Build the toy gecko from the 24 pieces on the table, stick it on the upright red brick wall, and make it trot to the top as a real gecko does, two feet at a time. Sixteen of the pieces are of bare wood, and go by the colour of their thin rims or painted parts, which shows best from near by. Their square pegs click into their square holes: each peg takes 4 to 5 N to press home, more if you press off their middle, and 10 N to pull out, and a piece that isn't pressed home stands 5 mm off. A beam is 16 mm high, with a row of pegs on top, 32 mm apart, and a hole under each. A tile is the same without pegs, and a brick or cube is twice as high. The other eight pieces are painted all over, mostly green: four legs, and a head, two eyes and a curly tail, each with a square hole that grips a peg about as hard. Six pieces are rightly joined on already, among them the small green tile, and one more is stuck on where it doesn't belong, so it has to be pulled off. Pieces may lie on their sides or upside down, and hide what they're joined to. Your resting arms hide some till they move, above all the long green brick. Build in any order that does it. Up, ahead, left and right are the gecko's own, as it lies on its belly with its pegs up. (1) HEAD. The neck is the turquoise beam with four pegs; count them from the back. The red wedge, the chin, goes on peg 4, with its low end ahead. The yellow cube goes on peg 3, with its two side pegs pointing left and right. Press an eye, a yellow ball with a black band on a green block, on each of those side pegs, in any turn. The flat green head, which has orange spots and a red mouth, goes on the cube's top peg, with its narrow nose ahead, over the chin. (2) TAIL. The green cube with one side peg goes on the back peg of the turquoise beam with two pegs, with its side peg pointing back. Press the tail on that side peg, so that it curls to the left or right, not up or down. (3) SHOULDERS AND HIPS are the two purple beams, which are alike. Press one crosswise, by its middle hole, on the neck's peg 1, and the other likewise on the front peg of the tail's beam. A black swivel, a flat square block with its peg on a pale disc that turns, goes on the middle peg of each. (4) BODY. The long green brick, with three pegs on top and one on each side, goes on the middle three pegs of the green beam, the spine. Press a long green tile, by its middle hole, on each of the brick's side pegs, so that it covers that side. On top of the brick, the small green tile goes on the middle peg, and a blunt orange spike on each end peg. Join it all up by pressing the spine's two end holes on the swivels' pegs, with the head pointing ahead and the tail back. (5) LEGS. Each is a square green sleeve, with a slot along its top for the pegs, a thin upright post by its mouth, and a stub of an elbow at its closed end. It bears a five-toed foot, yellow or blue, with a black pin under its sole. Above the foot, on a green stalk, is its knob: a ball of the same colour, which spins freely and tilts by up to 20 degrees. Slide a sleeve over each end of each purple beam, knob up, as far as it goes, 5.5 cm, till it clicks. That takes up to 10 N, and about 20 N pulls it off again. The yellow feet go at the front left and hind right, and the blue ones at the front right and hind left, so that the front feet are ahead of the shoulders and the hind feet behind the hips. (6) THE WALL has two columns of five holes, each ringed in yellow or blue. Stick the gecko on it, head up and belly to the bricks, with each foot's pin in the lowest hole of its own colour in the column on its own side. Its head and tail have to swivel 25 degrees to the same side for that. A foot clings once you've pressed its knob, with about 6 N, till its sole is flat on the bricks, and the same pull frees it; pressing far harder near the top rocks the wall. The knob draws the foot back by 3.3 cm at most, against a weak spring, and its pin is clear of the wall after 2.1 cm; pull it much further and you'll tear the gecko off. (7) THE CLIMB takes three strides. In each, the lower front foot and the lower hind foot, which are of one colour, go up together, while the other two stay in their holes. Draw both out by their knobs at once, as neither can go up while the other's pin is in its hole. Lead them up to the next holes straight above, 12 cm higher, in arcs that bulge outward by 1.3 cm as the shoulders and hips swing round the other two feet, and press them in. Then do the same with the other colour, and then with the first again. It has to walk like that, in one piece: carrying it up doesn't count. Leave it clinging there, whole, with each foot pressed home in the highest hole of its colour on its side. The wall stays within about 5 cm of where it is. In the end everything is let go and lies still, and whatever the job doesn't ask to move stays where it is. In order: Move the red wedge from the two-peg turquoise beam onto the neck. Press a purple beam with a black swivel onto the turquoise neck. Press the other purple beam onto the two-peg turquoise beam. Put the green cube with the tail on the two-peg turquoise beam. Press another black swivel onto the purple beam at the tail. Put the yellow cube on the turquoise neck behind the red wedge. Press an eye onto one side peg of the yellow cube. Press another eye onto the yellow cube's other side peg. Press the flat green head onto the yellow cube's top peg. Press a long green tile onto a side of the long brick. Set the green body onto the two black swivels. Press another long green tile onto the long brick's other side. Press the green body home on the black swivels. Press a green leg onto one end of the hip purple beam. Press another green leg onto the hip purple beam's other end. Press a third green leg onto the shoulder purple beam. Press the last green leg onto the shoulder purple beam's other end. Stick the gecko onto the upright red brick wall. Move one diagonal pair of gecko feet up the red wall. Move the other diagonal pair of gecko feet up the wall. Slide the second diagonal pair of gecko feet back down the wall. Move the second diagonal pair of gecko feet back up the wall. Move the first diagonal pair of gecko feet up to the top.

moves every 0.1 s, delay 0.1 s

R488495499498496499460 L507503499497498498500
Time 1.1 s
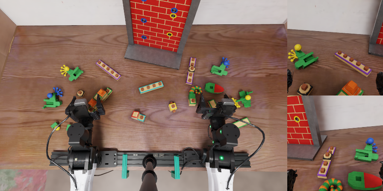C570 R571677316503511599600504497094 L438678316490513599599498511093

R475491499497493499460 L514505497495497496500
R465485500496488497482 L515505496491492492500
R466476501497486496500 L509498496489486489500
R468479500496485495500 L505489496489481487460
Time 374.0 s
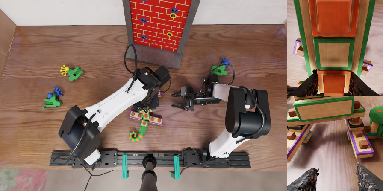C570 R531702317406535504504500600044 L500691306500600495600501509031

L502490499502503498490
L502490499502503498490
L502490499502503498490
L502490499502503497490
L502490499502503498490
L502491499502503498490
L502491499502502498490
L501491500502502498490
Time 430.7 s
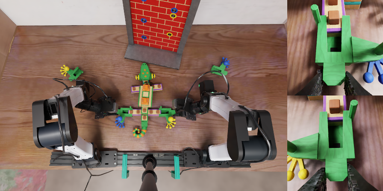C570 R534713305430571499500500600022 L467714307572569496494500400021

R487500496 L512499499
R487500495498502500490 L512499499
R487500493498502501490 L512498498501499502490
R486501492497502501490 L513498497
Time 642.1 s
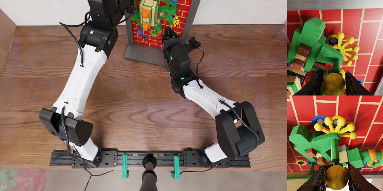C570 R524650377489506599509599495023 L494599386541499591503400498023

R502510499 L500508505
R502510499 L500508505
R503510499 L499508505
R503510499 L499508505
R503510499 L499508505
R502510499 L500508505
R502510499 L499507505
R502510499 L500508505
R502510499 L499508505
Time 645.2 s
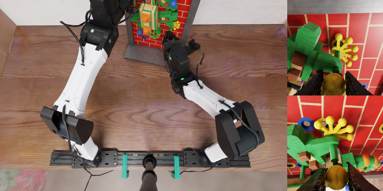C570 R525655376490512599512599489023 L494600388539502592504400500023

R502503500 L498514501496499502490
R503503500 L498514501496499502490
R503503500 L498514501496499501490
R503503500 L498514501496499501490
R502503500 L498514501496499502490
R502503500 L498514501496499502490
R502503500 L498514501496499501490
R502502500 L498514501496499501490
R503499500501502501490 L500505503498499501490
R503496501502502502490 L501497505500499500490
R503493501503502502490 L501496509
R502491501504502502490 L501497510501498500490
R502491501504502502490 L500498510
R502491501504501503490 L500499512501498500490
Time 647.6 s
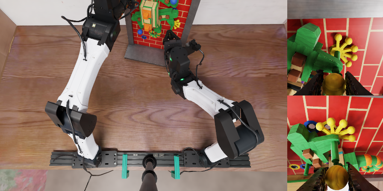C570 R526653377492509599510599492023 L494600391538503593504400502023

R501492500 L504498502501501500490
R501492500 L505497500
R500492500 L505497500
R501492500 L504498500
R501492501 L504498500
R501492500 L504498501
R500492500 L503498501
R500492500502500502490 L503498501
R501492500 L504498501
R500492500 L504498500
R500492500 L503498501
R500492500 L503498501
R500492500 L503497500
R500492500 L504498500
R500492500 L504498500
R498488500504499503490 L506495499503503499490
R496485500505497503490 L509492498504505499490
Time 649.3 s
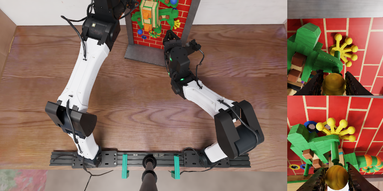C570 R526653377492508599510599492023 L494600391538503593504400502023

R494483500506497503490 L511489497505506498490
R493481500507496504490 L514486495506508498490
R494483500506496503490 L514487495506508498490
R494487500504496502490 L513489496505507498490
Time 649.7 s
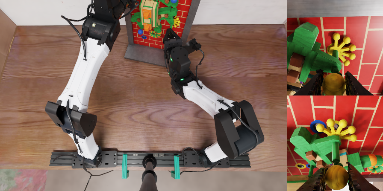C570 R525651377491505600508600496023 L495599391539502592504400500023

R496491500502498501490 L510493497503505499490
R498494500 L507496498502503499490
R498495500501499500490 L505497499501502500490
R498495500 L505497499
R498495500 L506496499
R498495500 L506496499502502499490
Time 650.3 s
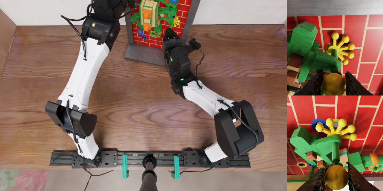C570 R525651377490504599508600497023 L495598391540501592504400500023

R498495500 L505496499
R498495500 L505497499
R498495500 L505497499
R498495500 L505497499
R498495500 L505497499
R498495500 L505497499
R499495500 L505497499
R499495500 L505497499
R499495500 L505497499
R499495500 L505497499
R499498500500499500490 L504498500501502500490
R499500500499499499490 L503499500501501500490
R499502502 L504498500
R499502503 L505499499
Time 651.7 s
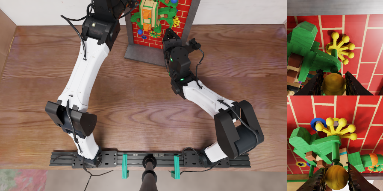C570 R525651377490505599508600496023 L495599391540501592504400500023

R499501505 L504498500
R500501507 L504499500
R501502509 L504499500
R501502512 L504498500
R501501510 L504498500
R500501507 L504498500
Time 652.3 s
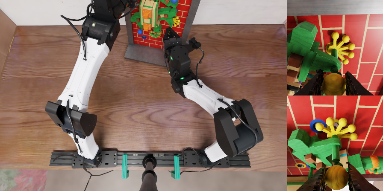C570 R525651378490505599508600496023 L495599391540501592504400500023

R500501505 L504498500
R500501505 L503499500
R500502505 L503498500
R500502505 L504498500
R500501504 L504499500
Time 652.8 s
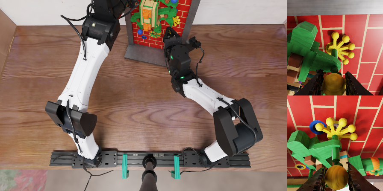C570 R525651379490505599508600496023 L495599391540501592504400500023

R500502504 L504498500
R500502504 L504499500
R500501504 L504498500
R500502503 L504498500
R500502503 L504498500
R500502503 L504498500
R500502503 L503498500
R499502503 L503498500
R499502503 L504499500
R499501502 L504499500
R499502501 L504499500
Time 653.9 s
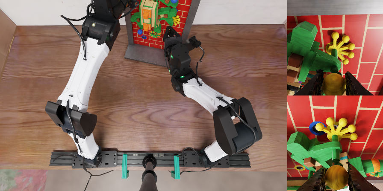C570 R526651379490505599508600496023 L495599391540501592504400500023

L504499500
L504499500
R499502501 L504499500
L504499500
L504499500
L504498500
L503499500
L503498500
L504498500
L504498500
L504498500
L504498500
L504498500
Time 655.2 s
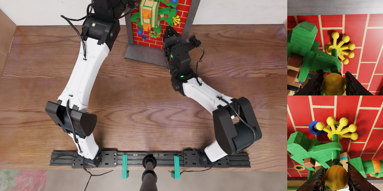C570 R525651380490505599508600496023 L495599391540501592504400500023

L503498500
R503500502500501500490 L503498500
R506500505500502500490 L504498500
R510499508501504500490 L504498499
R513499510501504500490 L504498500
R516498511501506500490 L504499500
R521497512501507500490 L503498500
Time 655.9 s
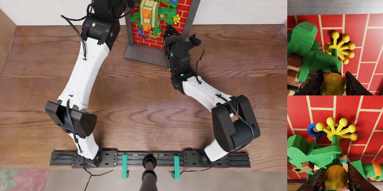C570 R525651382489504599508600496023 L495599391540501592504400500023

R526497512501509500490 L503498500
R526497510501510500490 L503498500
R524496507501510500490 L503498499
R523497507501509500490 L504498499
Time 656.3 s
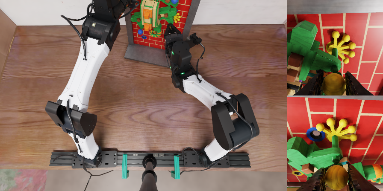C570 R527651383490504599509600497023 L496599391541502591504400500023

R518497506501507500490 L504498499
R514497504501506500490 L503498500
R511498504500505500490 L502498500
R510498503500504500490 L503498500
R507498502500503500490 L503498499
R504498501500502500490 L503498499
R501499501500501500490 L503498500
R499499500500500500490 L503498500
L503498500
L504498499
L503498499
L502498500
L502498500
L502498500
L502498500
L502498500
L501498500
L501498500
L501498500
L501498500
L502498500
R500499500500500500540 L502498500501500500540
R500499500500500500540 L501498500501500500540
R500501499500500500522 L501503500499500500522
R500504498 L502515501495500501500
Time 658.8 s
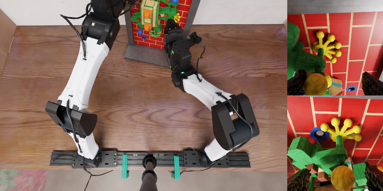C570 R526650383490503599508600498062 L495594391541496591502400494061

R500505498 L502515501495500502500
R501505498 L502515502495500501500
R501504490 L498515493495500501500
R502504481 L494515484495500501500
R506498470 L486523475494500502500
R509490460 L480528468493500503500
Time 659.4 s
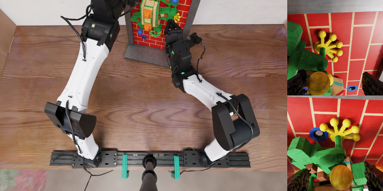C570 R527651381490504599509600497062 L494595388541495591502400494061

R507475464 L482540474492500504500
R505467471 L485553483491500504500
R503471479 L492561491490501505500
R501465484 L496569495488501505500
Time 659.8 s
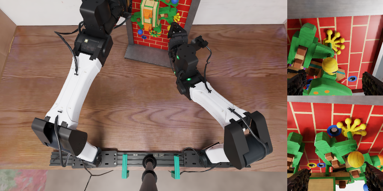C570 R529643373490507599510599494062 L489602381539496592503400494061

R499455486 L496568494489501505500
R500453486503500502500 L496560492491501504500
R499452487504500502500 L496559491491501504500
R499455489503500502500 L496561490491501504500
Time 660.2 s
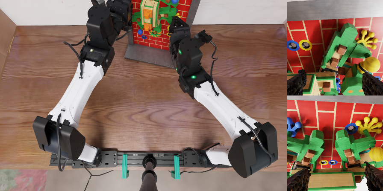C570 R529631371490507599510599494062 L488616381538500592505400497061

R498461490 L496559491491501504500
R498465492503500501500 L497562492490501504500
R498467493503500501500 L498564492490501504500
R498472493 L498562492490501504500
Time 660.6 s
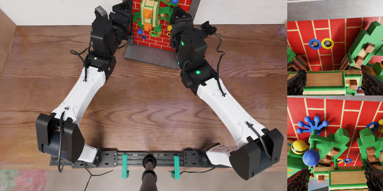C570 R528622370490506599510599495062 L488626380538501592507400499061

R497478497 L499565493490500504500
R496485500 L501568494490500505500
R495491502 L501571495488500505500
R495500502 L503577498486500505500
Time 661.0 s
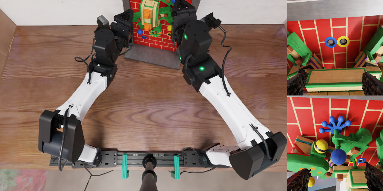C570 R528612370490503599508600498062 L487637379539501592508400498061

R496506501 L504577499486500505500
R497506499 L504573498487500505500
R497505499 L504561495488500505500
R497505499 L505555494488500505500
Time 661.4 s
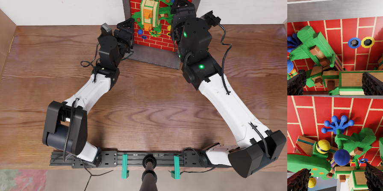C570 R527612371490503599509600498062 L488647381538505592509400501061

R497505499 L505552495489500504500
R497505499 L506553495489500504500
R497505499 L505555494488500505500
R498505499 L504550493488500505500
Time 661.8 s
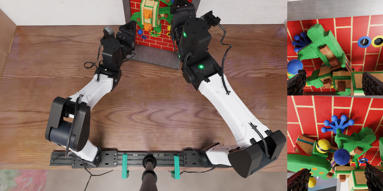C570 R527612371490503599509600497062 L489652382538506592510401502061

R499504499 L504546494489500504500
R500504500 L505545495489500504500
R500504500 L506545495489500504500
R500504500 L506543496490500504500
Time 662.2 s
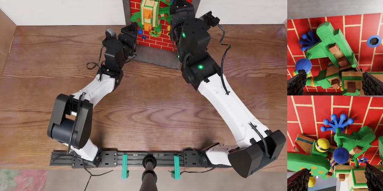C570 R527612371490504599509600497062 L491656383537508592511401504061

R500504500 L505538495491500504500
R500504500 L504535495491500504500
R500504500 L503532494491500503500
R500504500 L502530494491501503500
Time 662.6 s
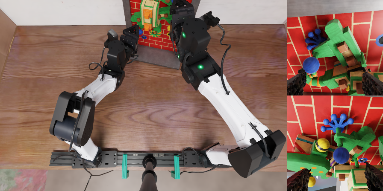C570 R527612371490504599509600497062 L492658383537509592512401505061

R500504500 L502530494491501503500
R500504500 L502530494492501503500
R500504500 L502530494492501503500
R500504500 L502530494491501503500
R500504500 L502530494491501503500
R500504500 L502530494492501503500
R500503500 L502530494492501503500
R500503500 L501530494491500503500
R500502500 L502530494491500503500
R500502499 L502529493492501503500
R500503500 L502529493492501503500
R500502500 L502530493491501503500
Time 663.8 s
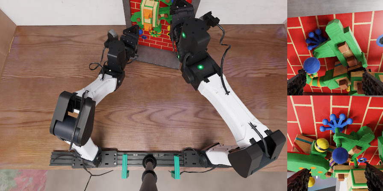C570 R527613371490504599509600497062 L492658383537509593512401505061

L502529493492501503500
L500500500500500500500
R500500500
L500505500
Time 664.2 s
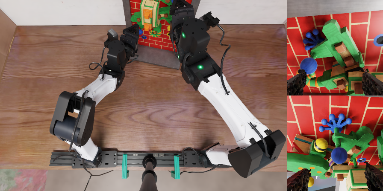C570 R527613371490504599509600497062 L492656384537506593511401502061

L500515497495500502500
L500518497494500502500
L500518497494500502500
R499501508500500500489 L495509492495500502500
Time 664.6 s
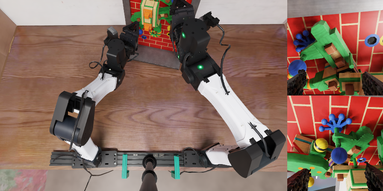C570 R527613371490504599509600497062 L492654384537504593510401500061

R497503516500500500489 L491499488495501501500
R497502521500500500494 L490485485495501500500
R498493521 L489469484496501499500
R500482515505499502500 L493469486497502499500
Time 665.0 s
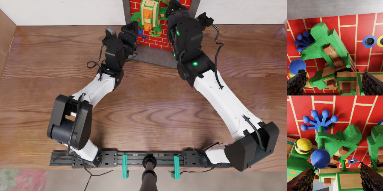C570 R524619375490509599511599492051 L490651382536507593511401503061

R503481513505500503500 L496466488499503498500
R504483513504500502500 L497469490497503498500
R504484511504500502500 L498476491496503498500
R505485508504500502463 L499471491497503498500
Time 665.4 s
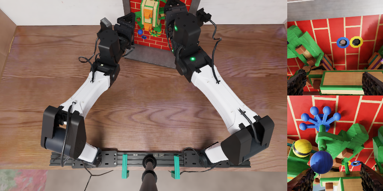C570 R523618379489508599511599493051 L489638381537505593510401501061

R505485505504500502463 L499468490496503498500
R506493505501501501483 L499472491496502498500
R507499505500501500494 L499467491498502497500
R507498505500501501494 L500467492497502497500
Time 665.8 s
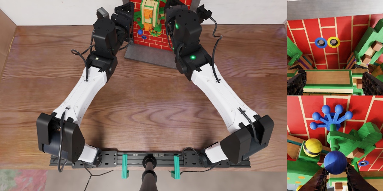C570 R523615379488504599509600497021 L489626380538505592510400501061

R507498505500501500494 L501474493496502497500
R507498505500501500504 L502474494497503497500
R507498505 L503481495495503498500
R507498505 L504485497495503498500
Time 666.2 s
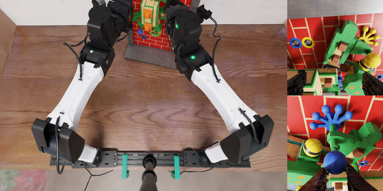C570 R523615379488504599510600497021 L489612380538502592508400499061

R507498505 L505493500494502498500
R507498505 L506505504492502499500
R507498505 L507513506491502500500
R507498504 L507516506491502500500
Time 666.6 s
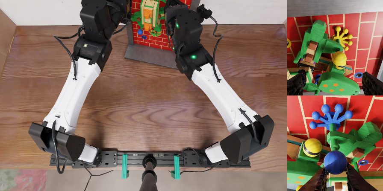C570 R522615379487505599510599497021 L489601379539498592506400496061

R506499503 L507518504492502500500
R504499501 L507518504492502500500
R504499500 L508519506492502500500
R504499499 L509519507492502500500
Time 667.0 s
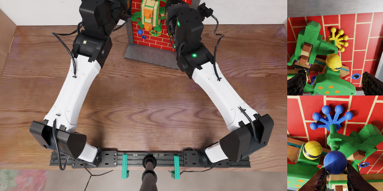C570 R523615381487504599510599497021 L489598380539498592505400495061

R503499499 L510519507491502500500
R503500499 L510521505491502500500
R503500499 L509522503492502500500
R503500498 L508524502492502500500
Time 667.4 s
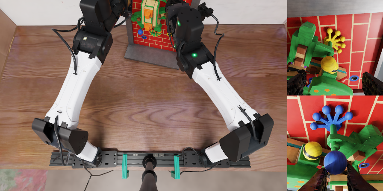C570 R523615381487504599510599497021 L490597381539498592505400496061

R503500498 L507524502491502500500
R503500498 L507524502491502500500
R503500498 L507524502492502500500
R503500498 L507524503492502500500
R503500498 L507525503492502500500
